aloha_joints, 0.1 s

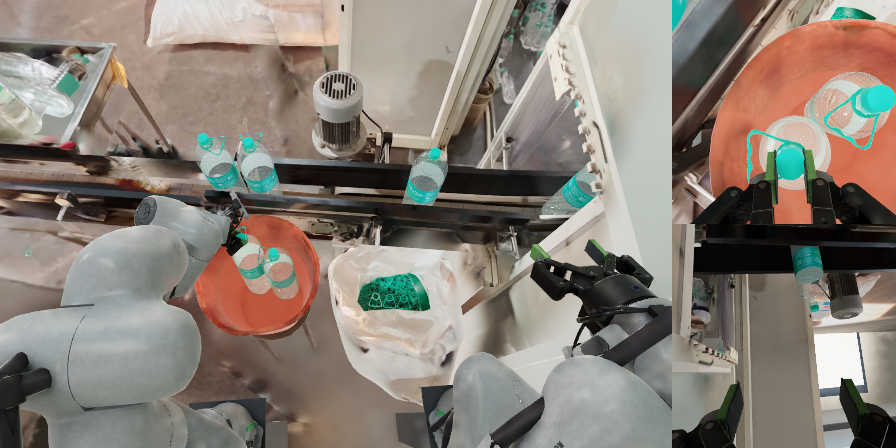R joints -49 -96 -2 -161 41 104 135, 245 -358 536, 84 3 -54, -2 100 2, 87. L joints -28 5 28 -145 -53 152 107, 493 270 116, 22 -35 -91, -86 -51 -1, 26. Camera 24 25 1115, 45 -3 -89, -6 -100 0
[-0.490, 0.080, 0.482, -2.531, -0.932, 2.657, 1.864, 0.29, -0.851, -1.684, -0.038, -2.816, 0.712, 1.820, 2.357, 1.00]

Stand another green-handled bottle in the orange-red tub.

[-0.489, 0.070, 0.482, -2.545, -0.942, 2.656, 1.863, 0.00, -0.851, -1.684, -0.038, -2.816, 0.712, 1.820, 2.357, 1.00]
